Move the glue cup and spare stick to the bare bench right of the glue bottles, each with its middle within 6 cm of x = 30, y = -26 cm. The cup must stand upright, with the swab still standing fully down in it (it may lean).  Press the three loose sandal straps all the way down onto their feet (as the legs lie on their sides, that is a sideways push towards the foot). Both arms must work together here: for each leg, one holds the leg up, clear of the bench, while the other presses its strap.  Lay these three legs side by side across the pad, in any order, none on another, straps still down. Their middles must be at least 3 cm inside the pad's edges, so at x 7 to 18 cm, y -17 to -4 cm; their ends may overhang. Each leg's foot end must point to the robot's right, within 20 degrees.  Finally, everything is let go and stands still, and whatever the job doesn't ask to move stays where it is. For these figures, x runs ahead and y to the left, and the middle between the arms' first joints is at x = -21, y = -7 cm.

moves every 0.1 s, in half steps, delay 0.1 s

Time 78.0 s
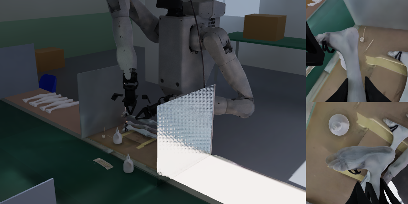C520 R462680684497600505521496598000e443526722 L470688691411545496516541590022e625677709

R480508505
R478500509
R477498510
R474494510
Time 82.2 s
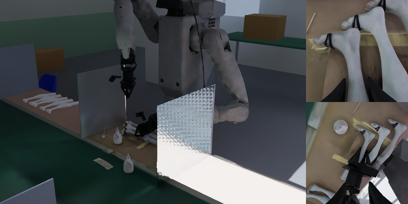C520 R461654687497600505520496598029e446507739 L471715696440565546566508575029e611676684

L501506501
L500506500
L500504500
L500488500
L501472501
L501446501
L500424500
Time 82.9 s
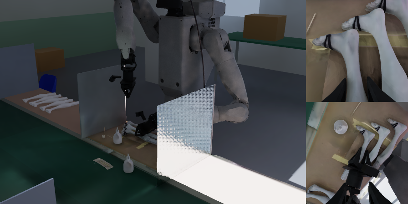C520 R461654687497600505520496598029e446507739 L471714696440565546565507575028e611676684

L517422498500502500512
L533426498500502500512
L527456497500502500507
L513484499
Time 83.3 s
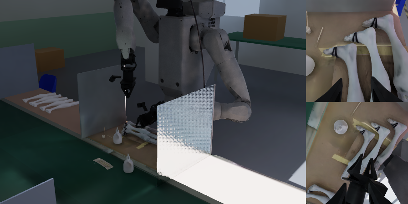C520 R461654687497600505520496598029e446507739 L473700696440565546566508575039e614674682

L507500505
L504498504
L503494503
L500494503
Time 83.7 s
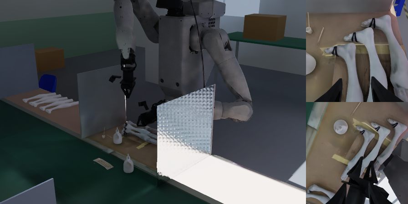C520 R461654687497600505520496598029e446507739 L475699696440565546566508575039e615673681

hold
hold
hold
hold
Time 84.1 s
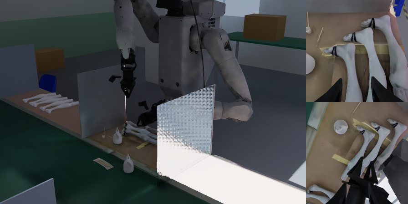C520 R461654687497600505520496598029e446507739 L475699696440565547566507575039e615673681

hold
hold
hold
hold
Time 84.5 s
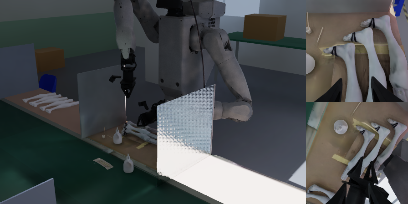C520 R461654687497600505520496598029e446507739 L475699696440565547566507575039e615673681

hold
hold
hold
hold
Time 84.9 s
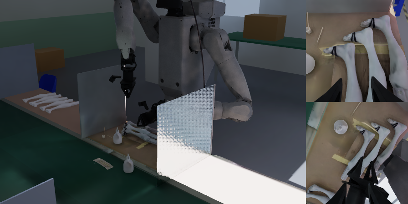C520 R461654687497600505520496598029e446507739 L475699696440565547566507575039e615673681

done
